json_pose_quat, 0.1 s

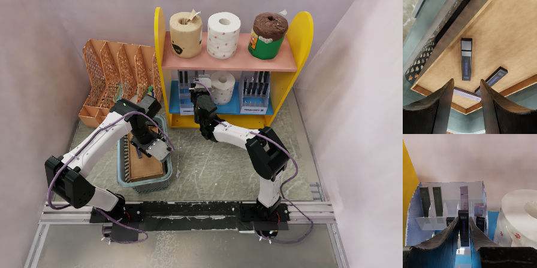R 476 -24 263, 99 7 13, 7 -100 -2, 13. L 224 174 184, -4 -17 -98, -77 63 -8, 35. Camera -178 -8 951, 51 -3 -86, -1 -100 3
{"right": {"position": [0.476, -0.024, 0.263], "rotation": [0.032, -0.658, -0.016, -0.752], "gripper": 0.013}, "left": {"position": [0.224, 0.174, 0.184], "rotation": [0.054, 0.424, -0.902, 0.070], "gripper": 0.035}}

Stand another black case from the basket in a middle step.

{"right": {"position": [0.483, -0.024, 0.270], "rotation": [0.037, -0.650, -0.008, -0.759], "gripper": 0.000}, "left": {"position": [0.225, 0.173, 0.170], "rotation": [0.072, 0.426, -0.901, 0.046]}}
